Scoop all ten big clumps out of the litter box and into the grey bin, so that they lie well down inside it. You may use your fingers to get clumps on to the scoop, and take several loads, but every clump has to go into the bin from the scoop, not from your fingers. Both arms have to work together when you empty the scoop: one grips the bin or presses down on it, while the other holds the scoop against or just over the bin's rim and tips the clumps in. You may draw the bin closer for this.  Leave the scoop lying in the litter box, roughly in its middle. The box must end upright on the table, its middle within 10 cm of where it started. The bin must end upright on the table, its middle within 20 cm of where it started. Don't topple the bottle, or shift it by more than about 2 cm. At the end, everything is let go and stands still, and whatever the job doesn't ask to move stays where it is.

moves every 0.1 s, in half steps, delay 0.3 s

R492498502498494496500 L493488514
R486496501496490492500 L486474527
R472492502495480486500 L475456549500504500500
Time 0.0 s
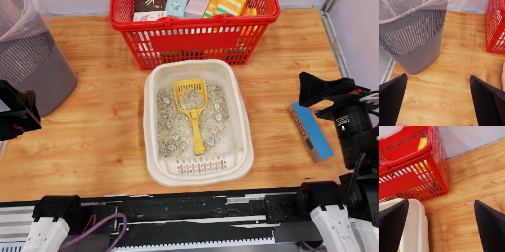C567 R569611324499498600591542502084 L414594306483522596598500518084

R462484504493472482500 L477432563502512502500
R462474502495470482500 L487422559508520504500
R454462499497464478500 L495428558507538510500
R448460499497460474500 L493440554505548512500
R442460499498456470500 L485448553501556516495
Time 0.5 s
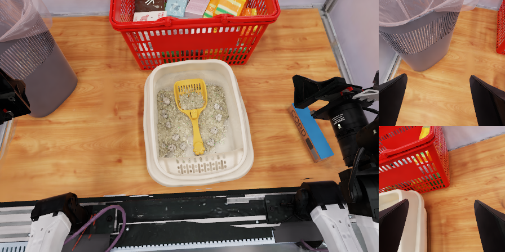C567 R566614324491504599592538507084 L407594312477530592597500525084

R440462501496452468500 L491458558495564518495
R438464499496450468500 L501468556491572520494
R434464496494450468500 L503474548491572520500
R432466494496448468500 L500478542489570517500
R434470492496448470500 L500478536489568517500
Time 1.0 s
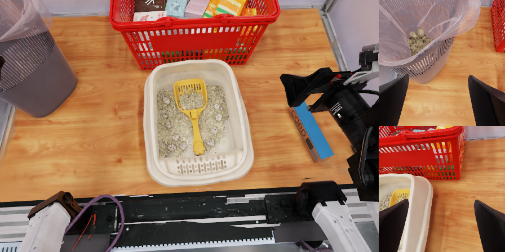C567 R558610326471514595593525525084 L399589324495537593600503505079

R440480493494450470493 L498480536489566515500
R440486493494450470493 L496490532485564513500
R438494493494450470489 L503494518487554509500
R440498491494450470494 L510494507490546507500
R442500491496450470491 L523494487494532502500
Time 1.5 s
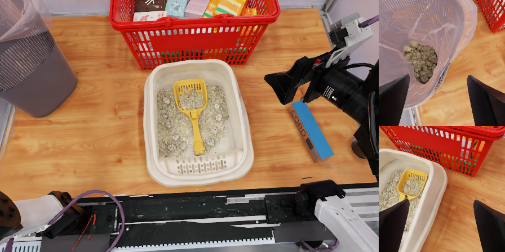C567 R546608327447530579585511552077 L391588338525550583593510466077

R442498491496450472495 L529486480500522498500
R444496491496450472491 L531484478502514496500
R445498489496450472494 L527482481504510494500
R447500489496450472491 L523478487506508496500
R447498485495450474494 L521476489508508496500
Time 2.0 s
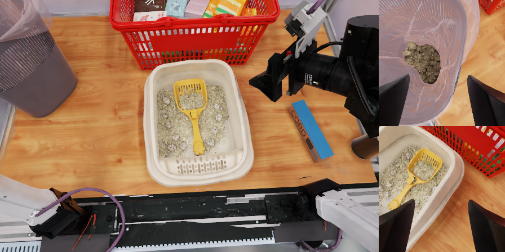C567 R535612329435548559568502574066 L389590341536557574586510450077

R447496487493450474491 L519476489508506496500
R447500487491450473494 L519476491508506496500
R449502485491450475491 L519476491508506496500
R455504483491454477494 L519476491508506496500
R469498480493462484500 L519476491508506496500
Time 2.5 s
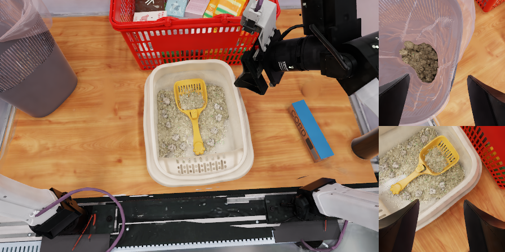C567 R525614330432562538547497588054 L389590340537557573585510449077

R473494480493468486500 L519476491508506496500
R477492481495472488500 L519476491508506496500
R475490483495474490500 L517476491508506496500
R479494485494476492500 L515478491506504498500
R485492485494480492500 L510484493
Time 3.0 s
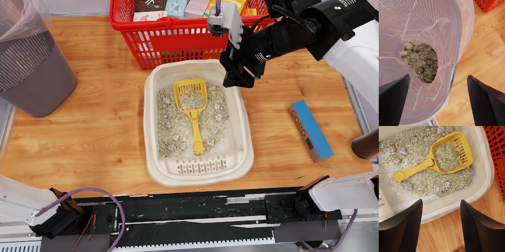C567 R518617330435574519526498597046 L390590340538557573585510449077

R485492487494482494500 L508488494
R483490487496480494500 L506490494
R485490487496482494500 L506490494
R491490487498488496500 L506490496
R497488486498492498500 L506490496
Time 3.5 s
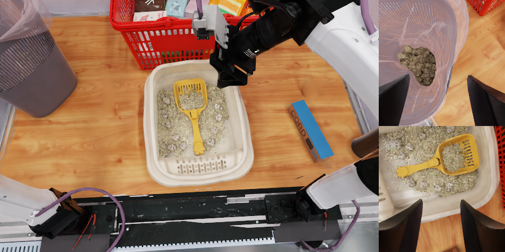C567 R514618330439578509514500599046 L391589340540555573584509447077

R499486486 L504490496
R499484490 L504490496
R498484492 L506490496
R498482492 L504490496
R496484494 L504490496
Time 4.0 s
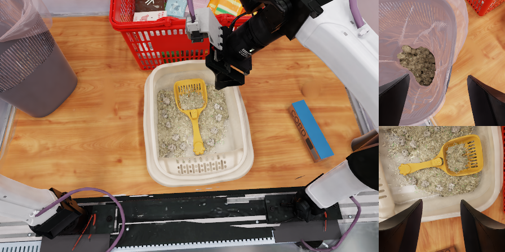C567 R513619329441580505510501600046 L391589340540555573584509447077

R496484494 L504490496
R496484494 L504490496
R496484494 L504490496
R496484494 L504490496
R496486494 L504494496
R498492494 L504496496
R500498496 L502498498
hold
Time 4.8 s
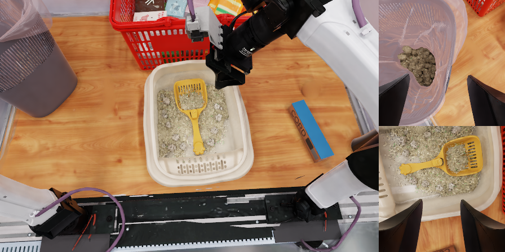C567 R513617329440580505509500600046 L391588339540555574584510447077

hold
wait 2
R498518494498500496500 L504516502504502496500
R499536488499500490500 L510532507510502493500
R499566482497500480500 L512548509513504491500
R503592476498502470500 L507550516516504493500
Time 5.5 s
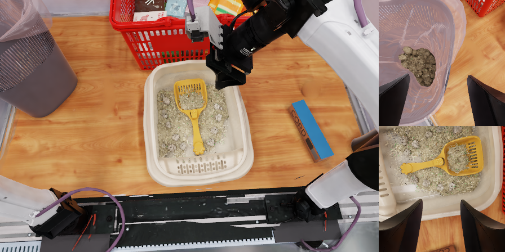C567 R513617328440580504508501600046 L392587339540554574584510447077

R505598478500504466500 L501544524518502495500
R507596482502506466500 L497542526516500497500
R509594488504508466500 L493538526512500499500
R509600488504510466500 L493532524510498501500
R508576496503510474500 L495522520506498500500
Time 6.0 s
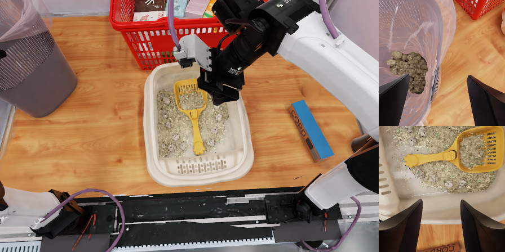C567 R512631322454589499503503600046 L396598338545548575583508445077

R508580494502510472500 L497520516
R508580494504510472500 L499516514
R511590489502508470500 L499520510
R511580489501508474500 L502522508
R512568495501508480500 L500516508
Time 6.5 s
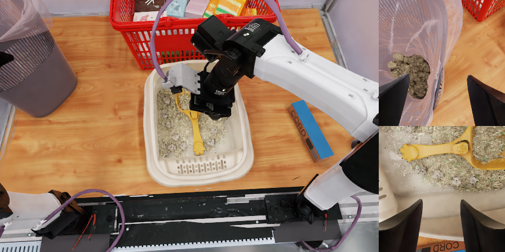C567 R512643319469595500504501600046 L394602341544545578584511446077

R512556501503510486500 L502512506
R512554499503508488500 L502510506
R510552497503506490500 L502512504
R510548497503506490500 L502512504
R508540496502506492500 L502512504
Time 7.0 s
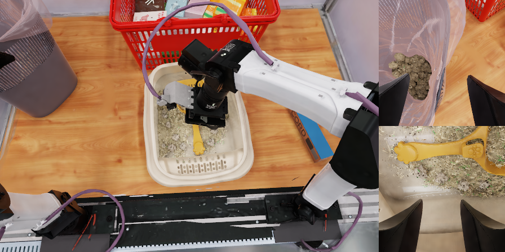C567 R512654317480598500505501600046 L394603341544545578584512447077

R508538498500506492500 L504510504498500498460
R510538497500506494500 L504506504498500498460
R512540497500506494500 L502502504498500498460
R514536495500506494500 L502500504498500498461
R512528497500506494500 L502500504498500498466
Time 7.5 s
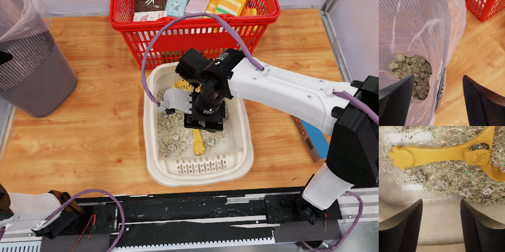C567 R511659317481598500505501600046 L394603341544545578584512447039

R512522497500506494500 L504502504498500496484
R512520497500506494500 L484506503496492502493
R514520495500506494500 L476506505496490504494
R514520495498506494500 L476506505496490504494
R514520495498506494500 L476506505496490504494
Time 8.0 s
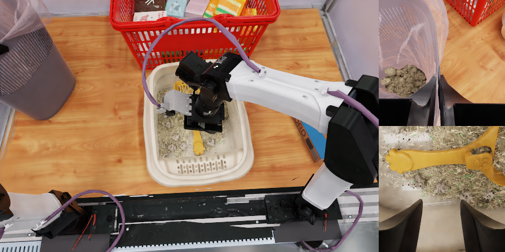C567 R512661317482598501505500600046 L398602341549543576581509442006

R514520493498506494500 L476506505496490504494
R514518493498506494500 L476506505496490504494
R514518493498506494500 L478506505496490504494
R514518493498506494500 L478506505498490504494
R514518495498504494500 L478506505498492506494
R514518495498504494500 L478506505498492506494
R512516495498504494500 L478506505498492506494
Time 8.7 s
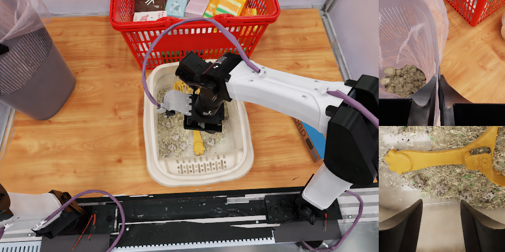C567 R512661317482598501505500600046 L398602341549543576581509443006

R512514495500504496500 L478506505498492506494
R512514497500504496500 L478506505498492506494
R510514497500504496500 L478506505498492506494
R508510496 L478506505498492506494
R508510498 L480504505498492506494
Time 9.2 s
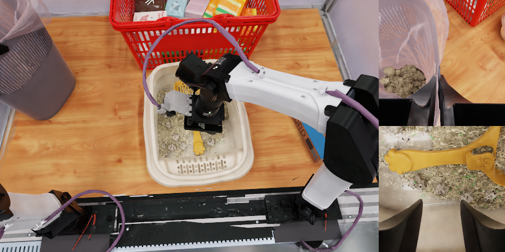C567 R512662317482598500505501600046 L398602341549543576582508443006

R510510497 L480504505500494506494
R510510497 L480504505500494506494
R510510497 L482504505500494506494
R510508497 L482504505500494506494
R510508497 L482504505500494506494
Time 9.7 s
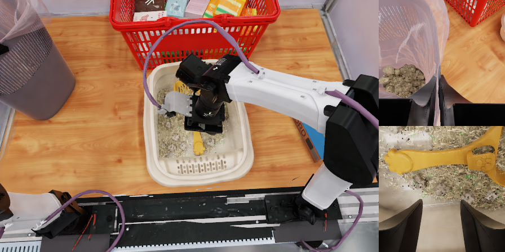C567 R512662317482598500506501600046 L398602341549543576582508443006

R510508497 L482504505500494508494
R510508497 L482504505500494508494
R510508497 L482504505500496508494
R508506498 L482504505500496508494
R504502500 L482504505500496508494
L482504505502496508494
L482504505502496508494
L482504505502496508494
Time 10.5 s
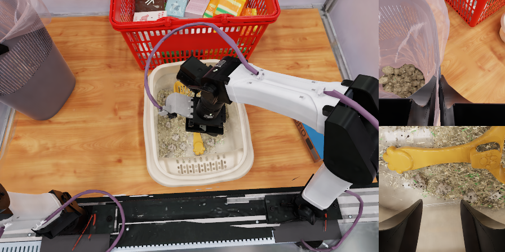C567 R513664316484599500507501600046 L398602341549543576582507444006

R502502500 L482504505502496508494
R504506500 L482504505502496508494
R508514502 L482504505502496508494
R512520505 L482504505502496508494
R510538507 L482504505502496508494
R508552506 L482504505502496508494
R503560510 L482504505502496508494
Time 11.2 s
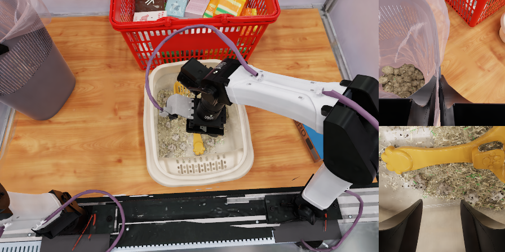C567 R514665316485599500507501600046 L398602341549543576582506444006

R499560514 L482504505502496508494
R497550516 L482504505502496508494
R497540516 L482504505502496508494
R497538514 L482504505502496508494
R497538514 L482504505502496508494
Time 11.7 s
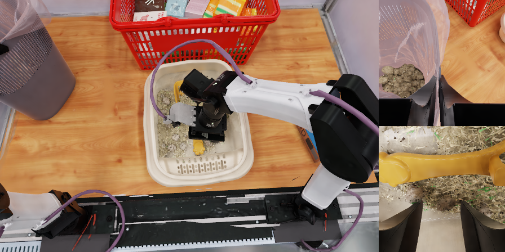C567 R515674314485599500507501600046 L398602341549543576582506444006

R497538514 L482504505502496508494
R497536514 L482504505502496508494
R497520514 L482504505502496508494
R497504514 L482504505502496508494
R497504514502500502460 L482504505502496508494
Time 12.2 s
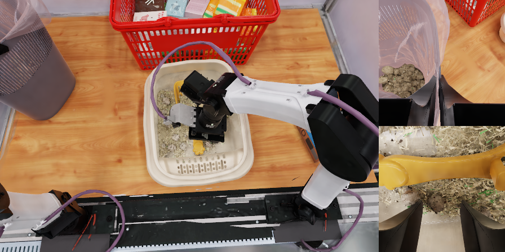C567 R515675314485599500507501600045 L398602341549543576582506444006

R497504514502500502460 L482504505502496508494
R499506512500500502468 L482504505502496508494
R499506510500500500481 L482504505502496508494
R499506510500498500481 L482504505502496508494
R499504510500498500481 L482504505502496508494
R499504510 L482504505502496508494
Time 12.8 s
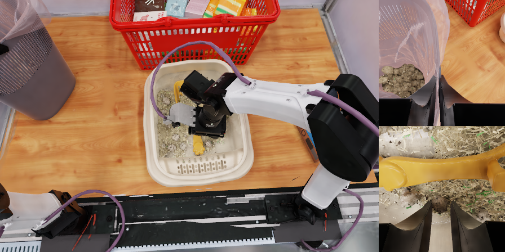C567 R515675315484599501507500600020 L398602341549543576582506444006

R499504510 L482504505502496508494
R499504510 L482504505502496508494
R499504512 L482504505502496508494
R499504510 L482504505502496508494
R499504510 L482504505502496508494
R499504510 L482504505501496510494
R499504510 L482504505501496510494
R499488510 L490508499502496508494
R499472510 L498512496502496508494
R499442510 L515518487502496508494
R500414508 L531526478501496510494
R502410504 L537528476500498508494
R505404512504500504490 L554532469496500506494
R507400520506502508490 L570536464494504500495
R501416548515504517490 L586536459494508498495
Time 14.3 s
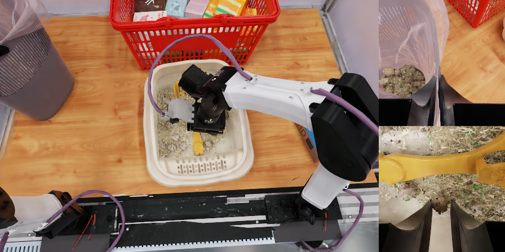C567 R514670317484599501507500600020 L399602340545542579584510446006

R494436572521504525490 L595534453490510495495
R492458564521502523490 L584534459488510491495
R476468577526500529490 L588530459487512487495
R459470584530500536490 L597530455489514487495
R460472576528498536490 L594528457489516485495
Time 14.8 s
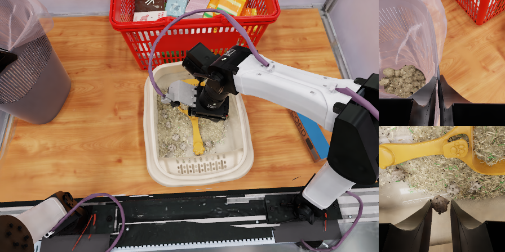C567 R515659324480598507510495599020 L405603336537543582586518452005

R444474569530500538490 L601522453489518483495
R429478560532500538490 L605514452487518481495
R429480546528500534490 L596514457489520483495
R419480548530500538490 L590512459491522485495
R407482547530502540490 L580510462493522488495
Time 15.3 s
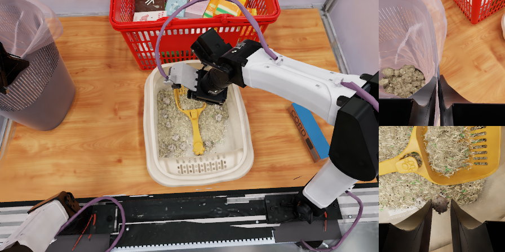C567 R510658337466592521514483597020 L412603331533544583587519455005

R418486534526502533490 L568512472494522492495
R426510528520502529490 L561512475496524494495
R441536523517502525490 L553514479498524494495
R459548520513502519490 L551514481498526496495
R469548514509502515490 L553514481498528496495
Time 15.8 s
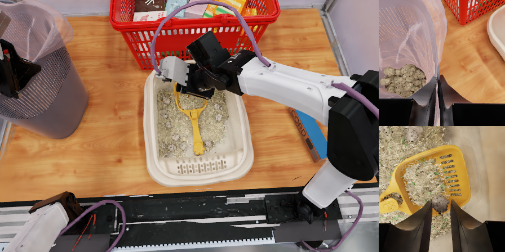C567 R499658345452580535519470594020 L419602328534545582589513456006

R471518510509502513490 L553514481500528496540
R473492511509502513490 L553514481500528496540
R475482509507500510490 L553514481498528494538
R482484505506500508490 L553516483498528494507
R484486503506500508490 L551518485496528494500
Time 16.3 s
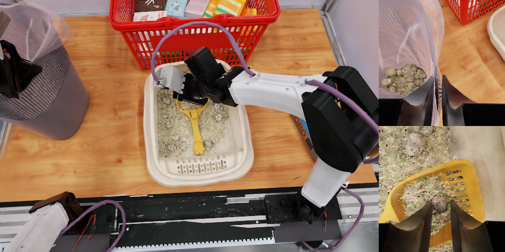C567 R496668346449577538521468592020 L419602327533546583589513457027

R484488503504500508490 L551520485496526494500
R484488501504500506490 L551518485496528494500
R486488501504500506490 L551518485496526494500
R486490499504500506514 L549518485496526494500
R486490499504500506514 L549520485496526494500
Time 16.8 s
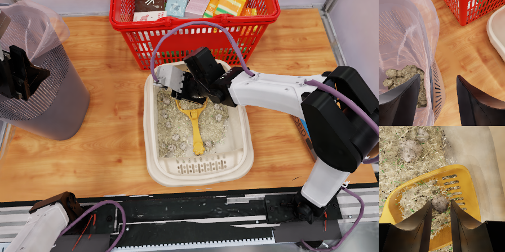C567 R495667347448575540522467592020 L419601327533545583589514457049

R486490499504500506513 L547518485496526494500
R488490499504500506500 L547520485496526494500
R488490499502500506500 L549520485496526494500
R488490499 L547520485496526494500
R490492499 L547520485496526494500
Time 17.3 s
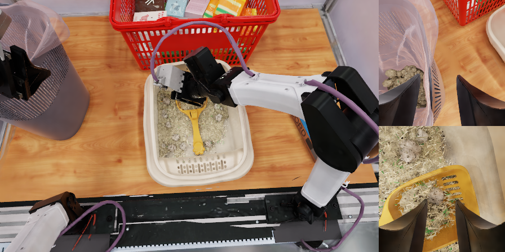C567 R495667347447575540522467592033 L419601327533545583589514457049

R490472499 L549518485496526494500
R490452499 L549518485496526494500
R502428492498502502500 L547508483496526494500
R513402489494506498500 L545496480496526494500
R533404480484512493500 L541468474496526494500
R556420469477520487500 L538442470498526494500
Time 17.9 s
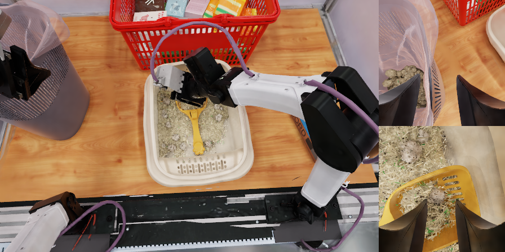C567 R495667346448576539522468592033 L419601327533545583589514457049

R579454454467524480500 L538428466496526494500
R593482443459526474500 L540432462494526492500
R586488435457530472500 L566458474482530491500
R572482428459530472500 L589480485470532490500
R546476420463528474506 L612506500460532490493
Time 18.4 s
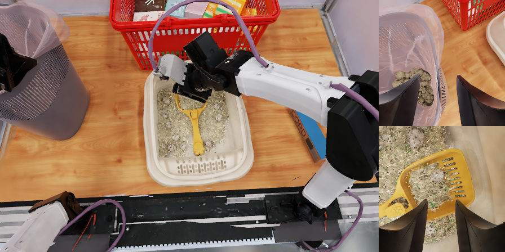C567 R502658341458585531526478594033 L418587326533543584589517457049

R531478416465526476506 L620522509454528491493
R518482421469522478500 L602532506456520494494
R515488413467524476500 L584532503460514496500
R517494407463526474500 L572528496464512496500
R516494427471522478500 L557524487472512496500
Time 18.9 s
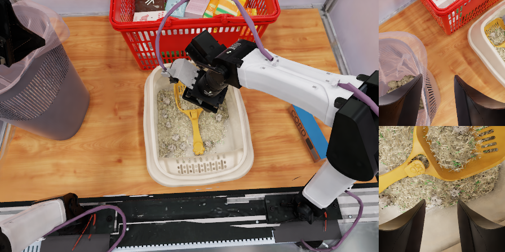C567 R510657329475595517538493592038 L432581331543553573583509444042

R516494427471522478500 L545520478480514495500
R514492433473520480500 L534520472484514495500
R512490435475520481500 L534516470488516495500
R509500444479516483500 L536514472490516495500
R506506456483512487500 L535512474490518495500
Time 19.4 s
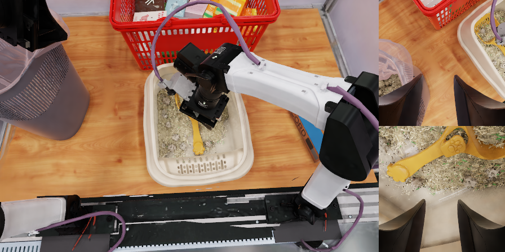C567 R512658317487599504547502588038 L437583334542561567583504445042

R506508466484510491500 L535512474492518494500
R506510472486508493500 L535510474492518494500
R506508472488506495500 L537510476492518494500
R505510474490504495500 L537510476492518494500
R507514476490502495500 L537510476492518494500
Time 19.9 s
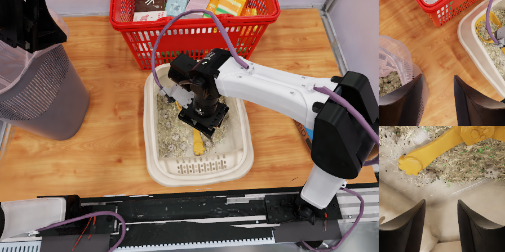C567 R512660311495600497555506584038 L437584333541562567584503446042

R507520478492500496500 L535510476492518494500
R505518482492500498500 L537510476492520494500
R503514484492500498500 L537510476492520496500
R501508486494500498500 L537510476492520496500
R503504486494500498500 L537510476492520496500
